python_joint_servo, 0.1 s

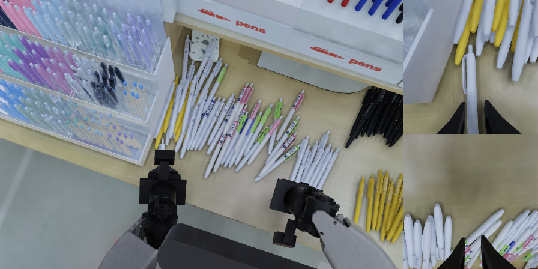R joints -8 -47 49 129 72 32 69, 345 -76 61, 26 25 -93, -10 97 24, 17. L joints -40 7 -14 -129 23 40 -44, 306 201 20, 62 26 -74, 30 -95 -8, 20. Camera 154 53 1193, 22 7 -97, 32 -95 0
right.servo_j([-0.137, -0.827, 0.852, 2.244, 1.251, 0.556, 1.212])
right.gripper.move(0.017)
left.servo_j([-0.696, 0.124, -0.246, -2.252, 0.406, 0.693, -0.770])
left.gripper.move(0.020)

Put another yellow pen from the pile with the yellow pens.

right.servo_j([-0.158, -0.699, 0.903, 2.228, 1.283, 0.531, 1.243])
right.gripper.move(0.016)
left.servo_j([-0.707, 0.114, -0.238, -2.295, 0.402, 0.742, -0.766])
left.gripper.move(0.021)
